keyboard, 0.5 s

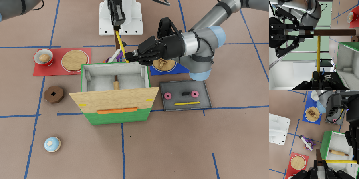R -41 427 428, -1 100 1, 31 1 -95, 17. L 3 454 316, -95 0 -31, 0 100 -1, 7. Camera 810, 4 91 41, 100 -4 0

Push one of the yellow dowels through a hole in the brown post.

R> x17 L> a1 r1 w2 x6
